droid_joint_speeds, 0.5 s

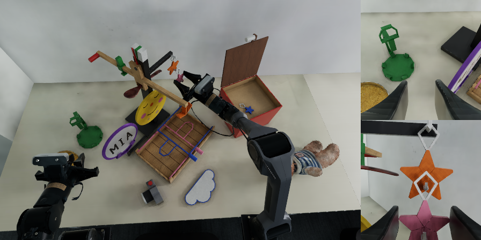R joints 16 121 -76 -41 -58 29, 526 -50 263, 68 72 11, 73 -69 2, 49. L joints 1 32 -32 -1 36 1, 226 296 270, 83 1 -56, 0 -100 -1, 24. Camera -3 4 895, 48 -5 -88, -7 -100 2

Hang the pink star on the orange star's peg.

[0.01, 0.01, -0.02, 0.00, 0.01, 0.00, 0.62, 0.00, 0.00, 0.00, 0.00, 0.00, 0.00, 0.76]
